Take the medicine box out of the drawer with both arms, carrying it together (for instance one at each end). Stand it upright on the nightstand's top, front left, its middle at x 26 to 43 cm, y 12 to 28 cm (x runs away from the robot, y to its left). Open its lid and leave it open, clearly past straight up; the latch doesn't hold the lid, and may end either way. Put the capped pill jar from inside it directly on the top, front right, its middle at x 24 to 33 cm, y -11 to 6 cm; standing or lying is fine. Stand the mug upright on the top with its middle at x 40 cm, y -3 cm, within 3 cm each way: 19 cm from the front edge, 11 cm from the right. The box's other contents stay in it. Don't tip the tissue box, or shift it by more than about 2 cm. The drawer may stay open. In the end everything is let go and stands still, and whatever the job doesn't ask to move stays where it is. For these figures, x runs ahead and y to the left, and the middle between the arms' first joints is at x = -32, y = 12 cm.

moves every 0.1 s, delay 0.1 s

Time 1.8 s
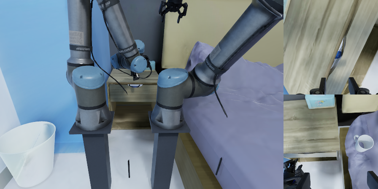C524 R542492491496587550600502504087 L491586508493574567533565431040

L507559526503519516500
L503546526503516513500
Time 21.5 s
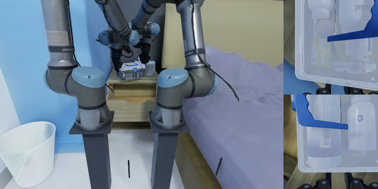C524 R506570552490599491445502583023 L457572521493595529555528422024

R480511545500494500500 L491508540501494500500
R487517526499496500500 L496515525500497500500
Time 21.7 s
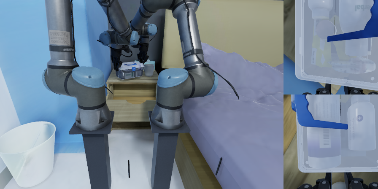C524 R502572561491599491442502581023 L455574529492595529558528424024

R492520512 L499517514
R497516500 L501513503
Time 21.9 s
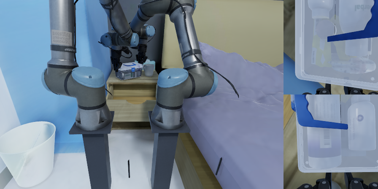C524 R500575567491599490439502580023 L454578533490595528559528425024

R498510500 L501507501
R500504500 L499501499
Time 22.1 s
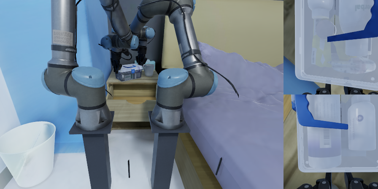C524 R500577567491599490439502580023 L454579533490595529559528425024

R502503502 L498501498
R504501503 L496500497
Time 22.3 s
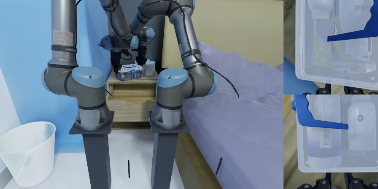C524 R500578567491599490439502579023 L454580533491595529559528425024

R506500504 L495499496
R504500502 L496498497
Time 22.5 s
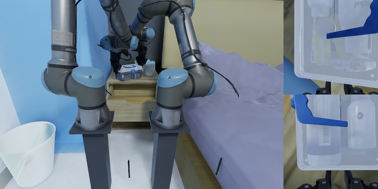C524 R501578568491599490439502579023 L453580533491595529559528425024

R502500501 L498499498
hold
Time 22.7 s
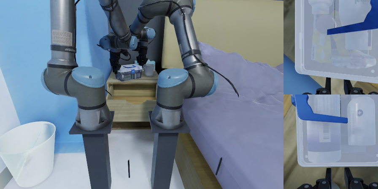C524 R502578568491599490439502579023 L452580532491595529559528425024

hold
hold
R501499499501502504500 L505499494505499503523
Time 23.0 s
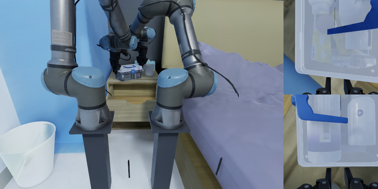C524 R502578568491599490439503579023 L452579532491595529559528425024

R501498499502503507500 L510498487510498507523
R501495497504505511500 L516498480515498512522
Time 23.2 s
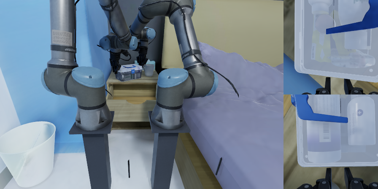C524 R502578568488599490440501580023 L453579531489594532559532426032

R501493497504506513500 L517497478516498514509
R502492497504507514500 L517498480516494511500
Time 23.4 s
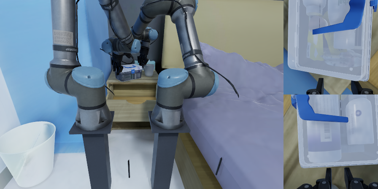C524 R502578568481598493443495582023 L456579527481590540557543431047

R501492498504506514500 L516497484515490506500
R501492497504506513500 L513499493512485498500
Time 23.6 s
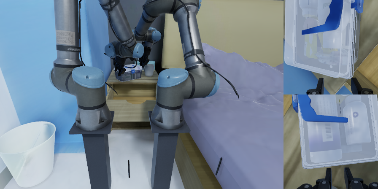C524 R502576567472596496447488584023 L459579523474584548557554438047

R501492496504506514500 L511499498510483493500
R502493497504506513500 L507500502507483490500
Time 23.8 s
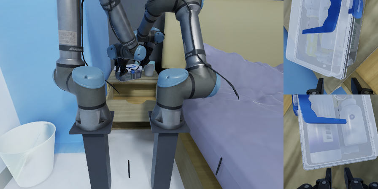C524 R502575567464593500451482585023 L461578522470580552563557448047

R501494498503505511500 L507500502506485491500
R499496497502503506500 L506500504503492495500
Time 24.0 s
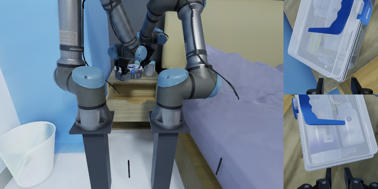C524 R503574566455589504457475587023 L462578523470580552573554459047

R496497496501502503500 L507501504501497498500
R495497496 L506500505
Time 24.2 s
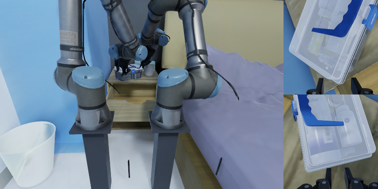C524 R503574566454589505459474587023 L463578523470580552576553462047

R495498497 L505500504
R496495498499500499500 L503498502
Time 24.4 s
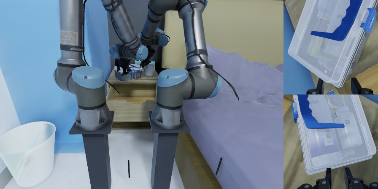C524 R502574565453588506460473587023 L464578524470580552575553462047

R497494498498499498500 L502495502
R495487500494499496500 L502487503499498498500
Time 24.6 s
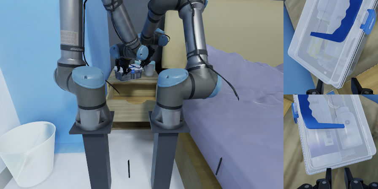C524 R502573565455589504459475588023 L464578524469580552575554462047

R495482502493499495500 L502481505499497496500
R492477505490500493500 L502474508501488489500
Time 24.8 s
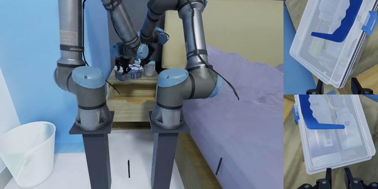C524 R502571565457590502458478588023 L464576524469581551576553462047

R491478506489500492500 L501473511504481485500
R489477509488500492500 L500471516505476482500
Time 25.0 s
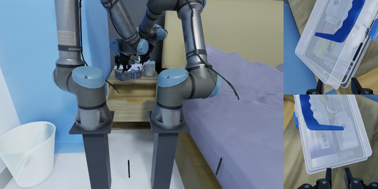C524 R501567566461592496458486589023 L464572525471582549582548468047

R488479510488500492500 L498473517505477483500
R492484511490500493500 L495479513502485489500
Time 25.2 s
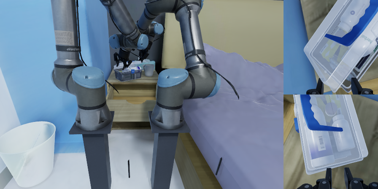C524 R499562568467594488457497590023 L463566529473584547592537486047

R496489511493500495500 L493485506500493494500
R509495506497500498500 L489487508500500499500
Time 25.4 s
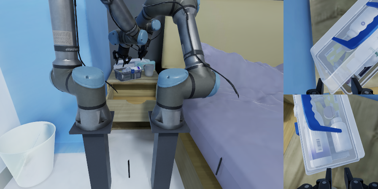C524 R498560570470594483457502590023 L463563530474585546594533492047

R519496501 L486485513501500500500
R529497498 L483479522
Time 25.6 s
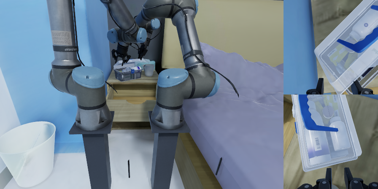C524 R500560571471594482457504590023 L460561531475585546594532492047

R531495498 L482475524
R533495498 L479476528
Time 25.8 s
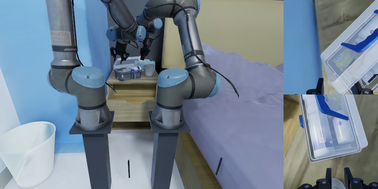C524 R505559571471594482457504590023 L457557535474585546594532493047

R532494497 L478479530
R530494497 L475485534
